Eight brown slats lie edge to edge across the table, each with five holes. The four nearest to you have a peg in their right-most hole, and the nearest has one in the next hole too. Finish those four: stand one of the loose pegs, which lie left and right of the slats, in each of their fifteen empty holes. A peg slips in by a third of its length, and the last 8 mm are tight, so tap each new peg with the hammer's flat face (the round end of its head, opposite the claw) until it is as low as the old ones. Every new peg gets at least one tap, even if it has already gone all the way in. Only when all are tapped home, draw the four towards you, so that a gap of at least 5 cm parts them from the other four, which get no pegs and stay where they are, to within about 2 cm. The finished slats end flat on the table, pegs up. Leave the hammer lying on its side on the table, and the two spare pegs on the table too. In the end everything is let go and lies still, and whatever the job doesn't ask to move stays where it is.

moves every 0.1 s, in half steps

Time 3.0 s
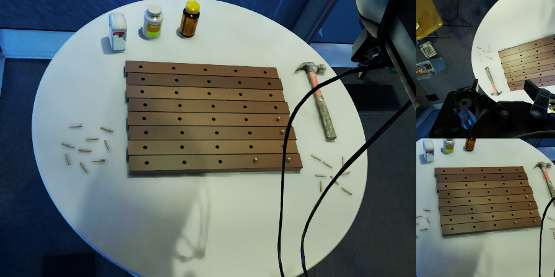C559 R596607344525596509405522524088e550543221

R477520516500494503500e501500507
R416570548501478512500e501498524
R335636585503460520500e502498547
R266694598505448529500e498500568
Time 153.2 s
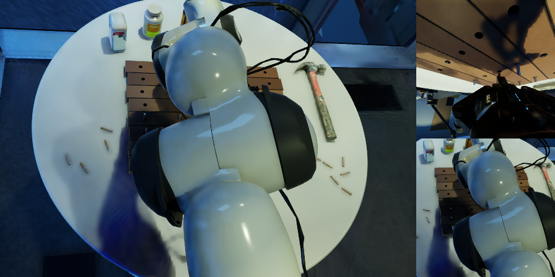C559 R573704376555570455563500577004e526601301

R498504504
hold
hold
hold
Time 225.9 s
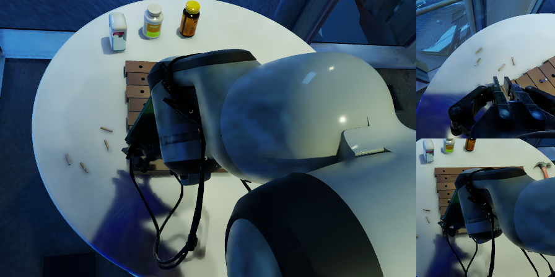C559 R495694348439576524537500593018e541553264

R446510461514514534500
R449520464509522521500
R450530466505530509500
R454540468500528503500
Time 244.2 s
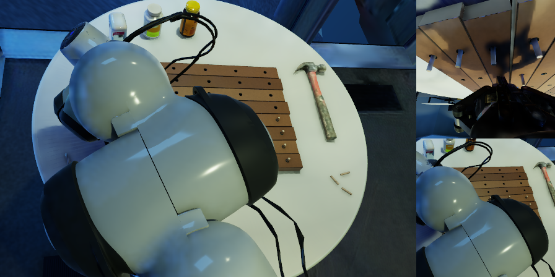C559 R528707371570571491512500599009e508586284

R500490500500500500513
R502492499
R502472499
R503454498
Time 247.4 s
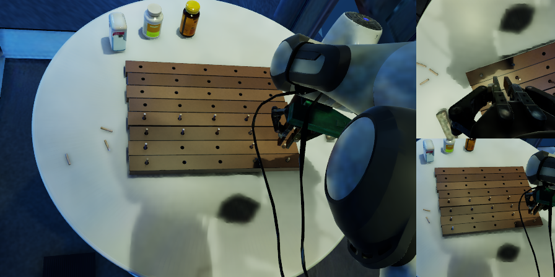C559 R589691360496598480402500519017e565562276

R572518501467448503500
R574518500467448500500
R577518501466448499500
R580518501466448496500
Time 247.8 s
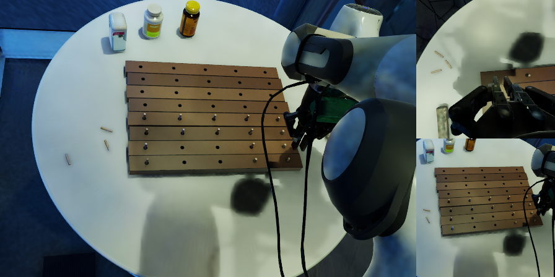C559 R599692359502593464400500494017e568569282

R581516500467450493500
R582516501468450492500
R583518498467450490500
R583518498467448488500
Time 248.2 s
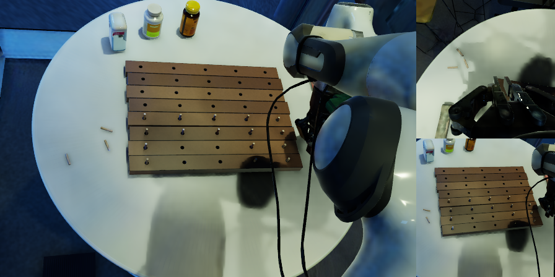C559 R609692357514587453405499470017e570576288

R581528500468448485500
R578538499468448482500
R568548500472454484500
R558550500476462483500
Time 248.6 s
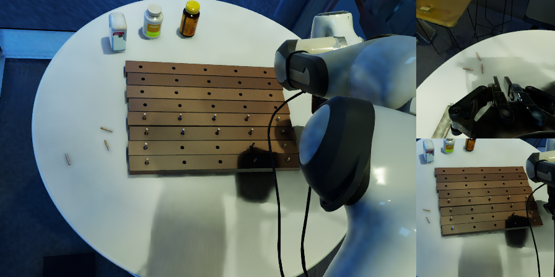C559 R619697356530579447414499449017e570582293

R550544502482470486500
R544538504486474488500
R537532509490478490500
R534530511493480491500
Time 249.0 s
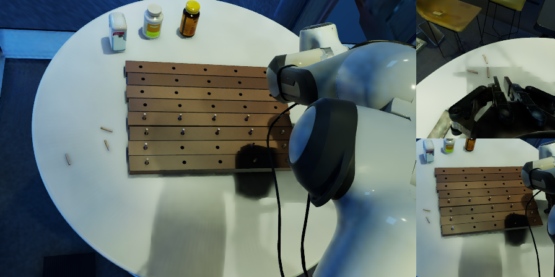C559 R623702354538574444419498442017e569586295

R530528512494482492500
R527528512497482492500
R526528513497484492500
R523526513497486492500
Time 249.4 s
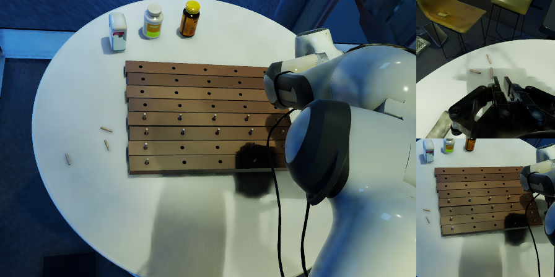C559 R625705354542572444421498439017e569588297

R520524512498488494500
R518522514499488496500
R517518515499488496500
R516514513499490496500
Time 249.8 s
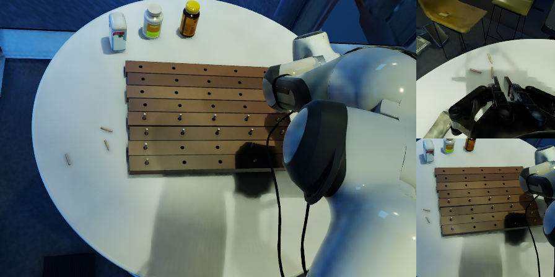C559 R625706354543571444422498438017e569590297

R516512513501490494500
R516512513501490494500
R516512513501490494500
R512510509499492496500
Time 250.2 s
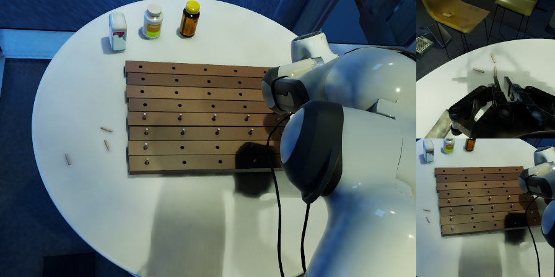C559 R627707355545571446423500436017e568590298

R507508505
R504504505
hold
hold
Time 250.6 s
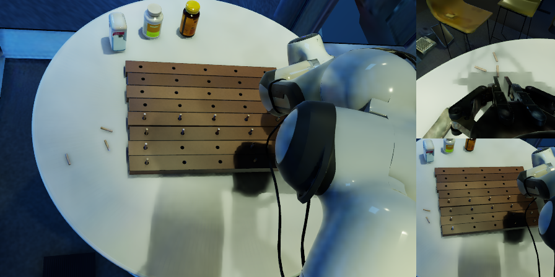C559 R627708356547570446425500434017e567591298

hold
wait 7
R509502485501502502500
R516504475501504502500
R517504474
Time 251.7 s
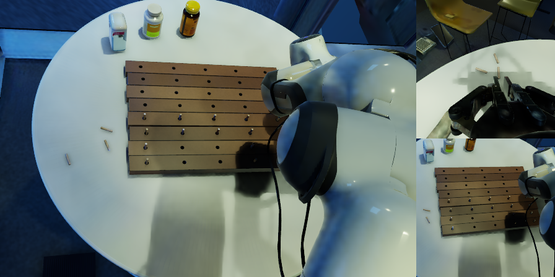C559 R629708355547570446424500435017e568591298

R516508472
R513508474501504502500
R510506477
R505508481
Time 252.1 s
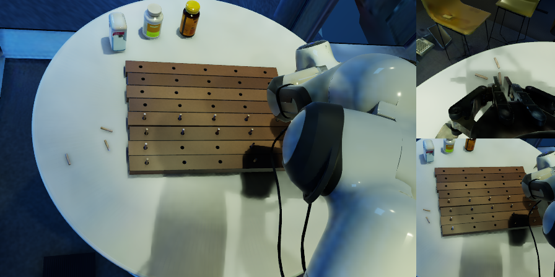C559 R631710352545570445423499436017e570591298

R503510485
R499512488
R498512491
R498510494
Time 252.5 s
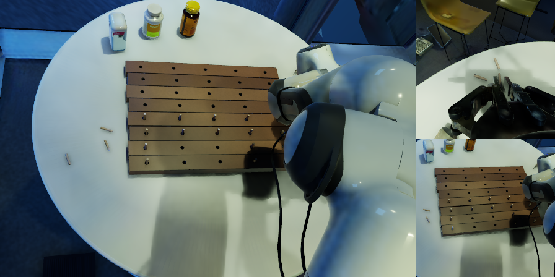C559 R632711351545570445423499436017e570591298

R498510494
R498510494
R499508496
R499508496
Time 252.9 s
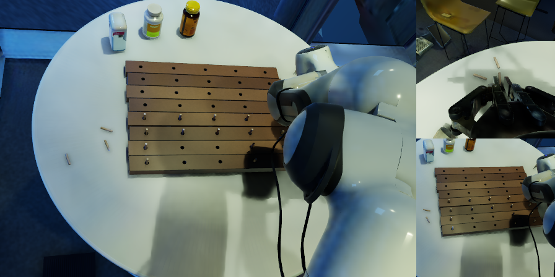C559 R631712351545570445423499436017e570592298

R499508496
R499506496
R499504496
R499504496
R499504496
R499502496
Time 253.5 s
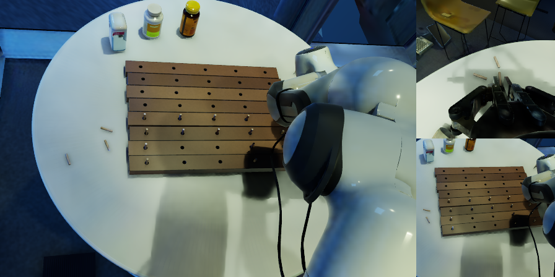C559 R631712351545570445423499436017e570592298

R499502496
R499502496
R499502496
R499502496
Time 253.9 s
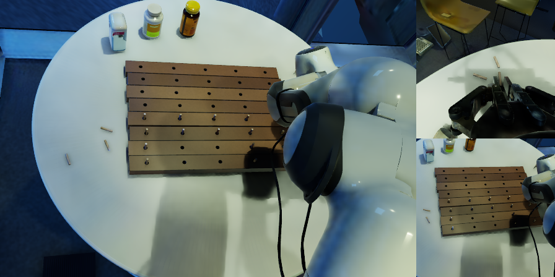C559 R631712351545571445423500436017e570592298

R499502496
R499502496
R499502496
R499502496
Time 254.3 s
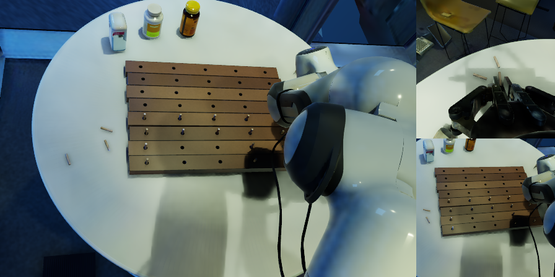C559 R631712351545571446423500436017e570591298

R499502496
R499502496497500500482
R499502496497500500482
R499502496497500500484
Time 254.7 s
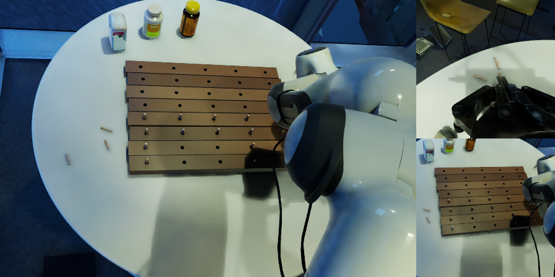C559 R632712351545571446423500436005e570591298

R497502500500502500495
R496502501
R496502501
R496480501
R497458500
R493430501498494501496
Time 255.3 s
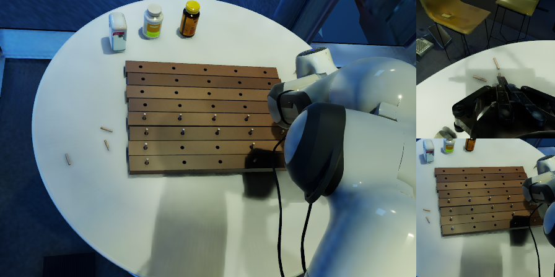C559 R632712350545571446423500436004e570590297

R488402501500486500496
R472392504502474503496
R455394505506462508496
R437416504510454513496
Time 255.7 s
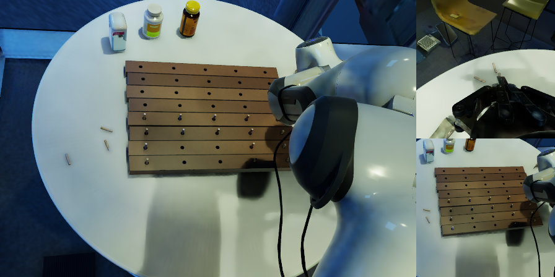C559 R629702351550572452430501429004e567581292

R423434502512450519496
R416450500514450524496
R415458499515452526496
R419460500516456530496
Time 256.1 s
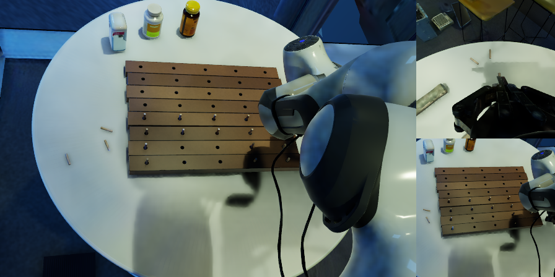C559 R617699352550581469448500415004e564568283

R421460504516458533496
R425460505516460536496
R427460507515462539496
R426460510515464542496
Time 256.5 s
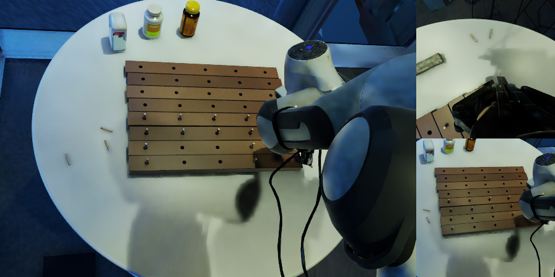C559 R605697353539591484465499407004e564561274

R426462513515466542496
R427462514513466543496
R428464516512468544496
R430466517510468545496
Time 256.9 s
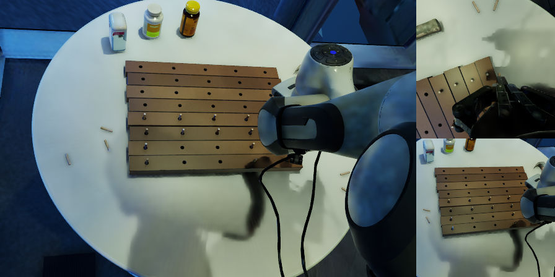C559 R593696353518598494478498402004e565556268

R431466522510468545496
R432468523510468545496
R431468526510470545496
R431470529509470547496
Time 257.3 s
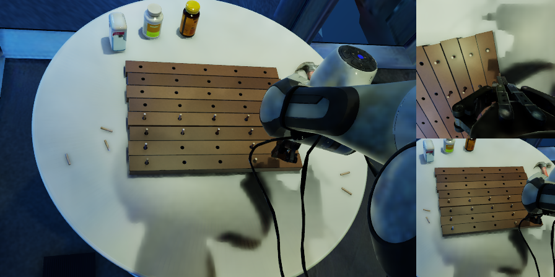C559 R583694354495600498491498400004e568556265

R431472529507470548496
R430474530503470549496
R428478534502472552496
R428480541501472553496
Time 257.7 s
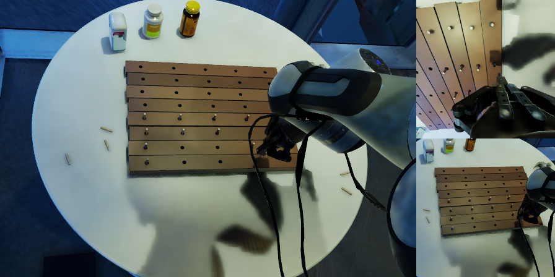C559 R573693354474596497502498400004e572557265

R429480546499474554496
R433482548500474551496
R436484551500476551496
R443488550502480547496
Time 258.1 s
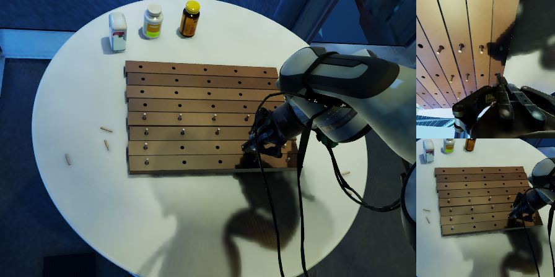C559 R563694356455589491512496401004e579562269

R449492548502482544496
R455496546501484540496
R459498542501484537496
R462498543503486536496
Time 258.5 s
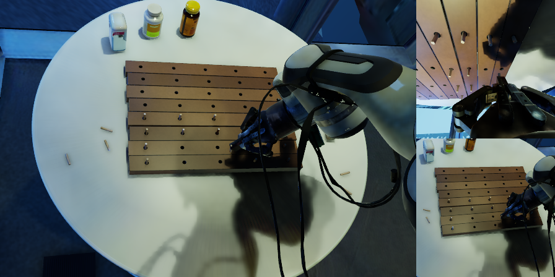C559 R557698358443581486518495402004e585569274

R468496540505488532496
R477490539505490526496
R483486536505490522496
R484484535506492521496
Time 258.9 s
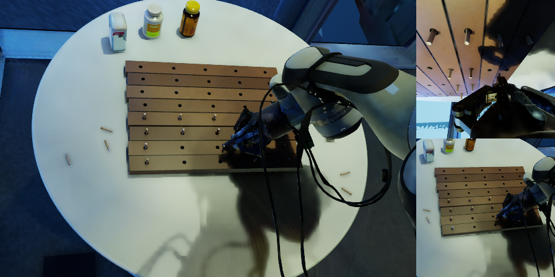C559 R554701359437576483521496402004e588574278

R485484532505492519496
R488480530506492518496
R490482529505492516496
R492484529507492515496
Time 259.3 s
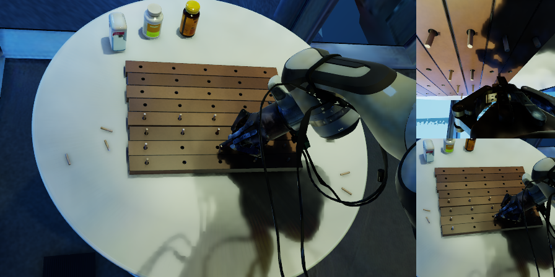C559 R553703360435574482522496402004e589577279

R494482528507494512496
R495482527507494512496
R497478525506494511496
R498476527507494509496
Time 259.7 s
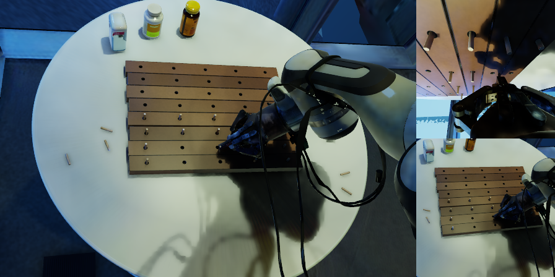C559 R553704360434573482522496402004e590578280

R498476527507494509496
R497476525507494509496
R497476525507494509496
R497478522505496509496
R498482517503498508496
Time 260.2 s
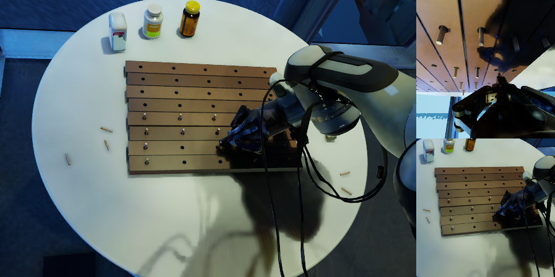C559 R552702362433572482524499403004e590579280

R499490508
R500496503
hold
hold
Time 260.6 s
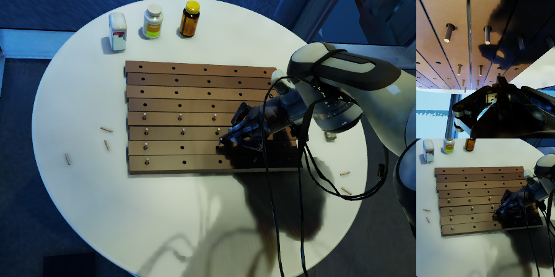C559 R552701363431571483524500403004e591580281

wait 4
R498504497
R498508497
R498510497
R498512497
R499512498
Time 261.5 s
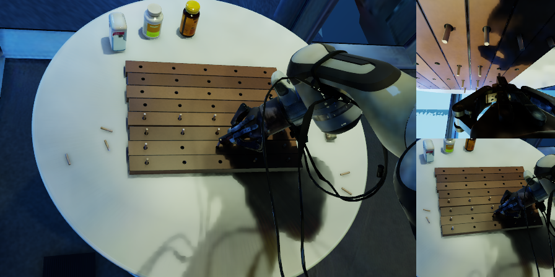C559 R552702363431570482524500403004e591580281

R500512500
R500512500
R503512500
R503512500
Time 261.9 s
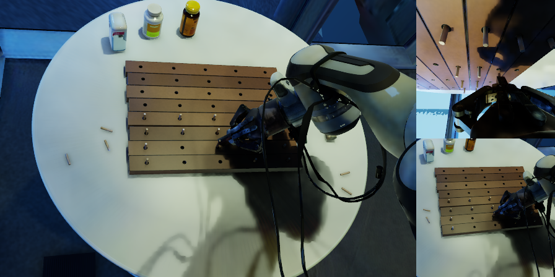C559 R552703363430570482524499403004e591581281

R504512502
R504510502
R505510503
R505510503
R505510503
R505510503
R505508503
R504508502
R504506502
R503504500
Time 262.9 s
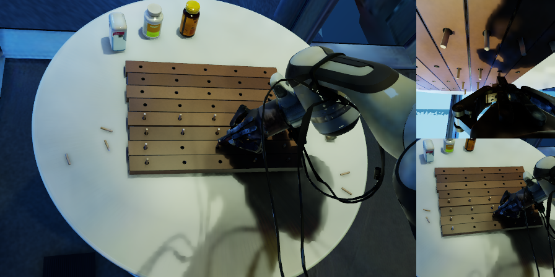C559 R552703363431570483524500403004e592581281

R502504499
hold
hold
hold
hold
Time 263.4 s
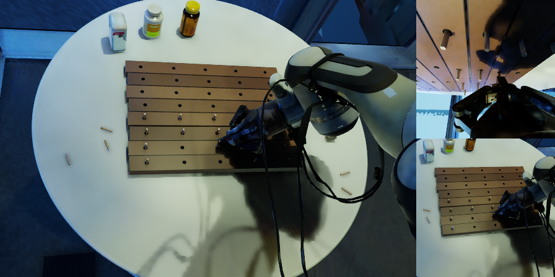C559 R552704363431570483524500403004e591581281

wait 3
R502500499
R502502499
hold
R500504500
R499504498
R499504498
R497506500
R497508500
R497510500
R497510500
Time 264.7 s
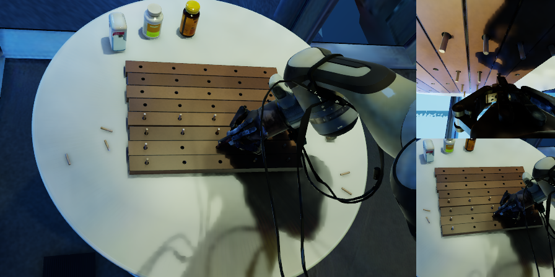C559 R552705363432571483524500403004e591582281

R497508500
R497506500
R497504500
R497504500
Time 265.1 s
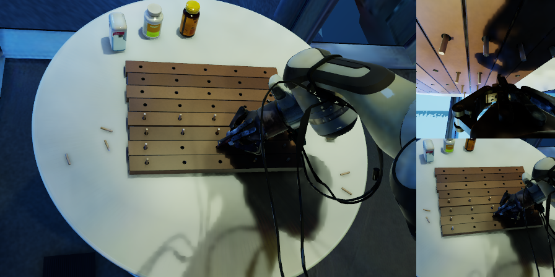C559 R552705363432571483524500403004e591582282

hold
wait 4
R499502498
R499504498
R499502498500498500514
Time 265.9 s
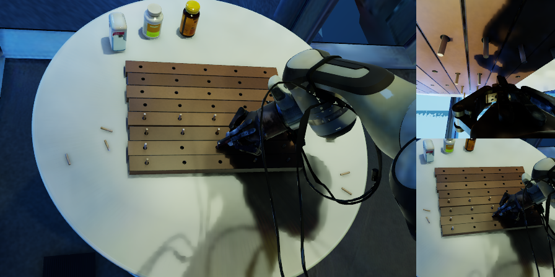C559 R552706363431571483524500403004e592582282

R500502500500498500514
R500500500500500500513
hold
R504476502
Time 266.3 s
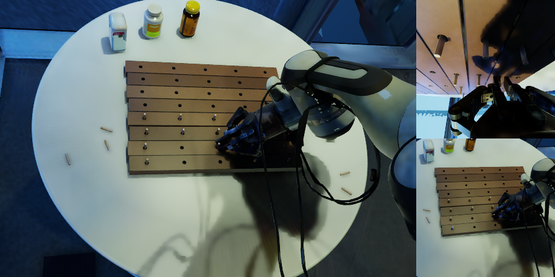C559 R552707362431571482525500403018e591582282

R505458503
R508436501502504493500
R509418498501506489500
R520420490503512478500
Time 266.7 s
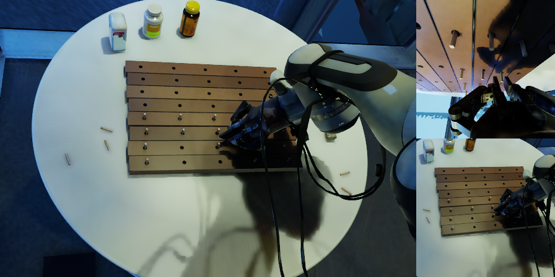C559 R554702365434573484524501403018e590579280

R529428479502518470500
R548450470503524462500
R563466463504528456500
R578480456503530452500
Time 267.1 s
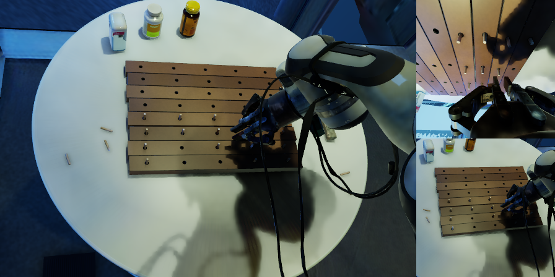C559 R560695365445583493515501401018e584569275

R585486453502530450500
R587488455500528449500
R585488459500528449500
R583488463499530450500
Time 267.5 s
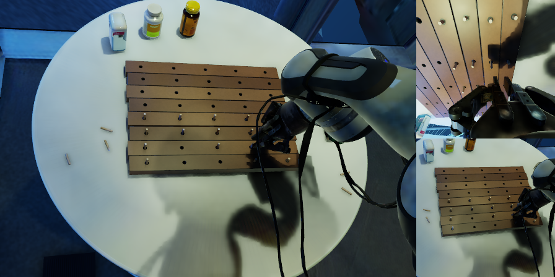C559 R573696361466594499504500400018e578561269

R581486464499530450500
R582486466497530451500
R581486467497530451500
R580486470497530451500
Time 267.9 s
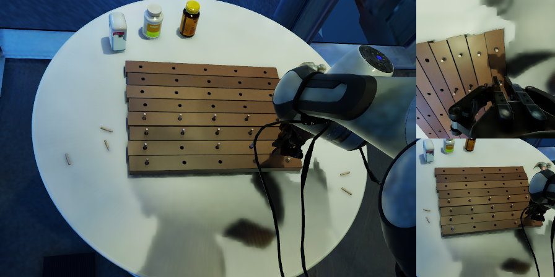C559 R586695358491600499492498400018e571558268

R579486471497530454500
R577486472497530454500
R579488474495530455500
R579488474495530455500
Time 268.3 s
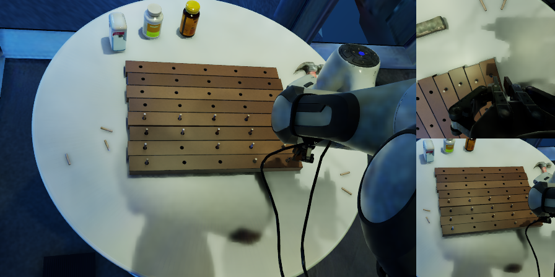C559 R599695355514599495480498402018e567557268

R577490475494530457500
R580490475489530457500
R581492477487532457500
R582500484487532457500
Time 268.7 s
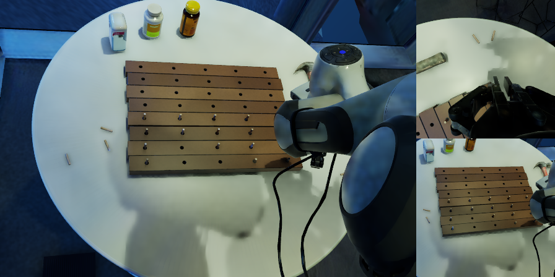C559 R611694351535593487468499405018e565558271

R583510488485530458500
R578522489486528460500
R575530492486526463500
R563536493487524467500
